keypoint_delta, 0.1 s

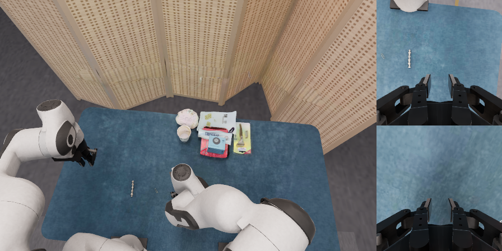R -17 1126 187, 3 100 -8, 95 -1 30, 27. L -428 911 282, 1 96 -27, -100 1 -3, 29. Camera 1185, 0 90 45, 100 0 0

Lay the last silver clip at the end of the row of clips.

R452511507504500503494500504 L500500500
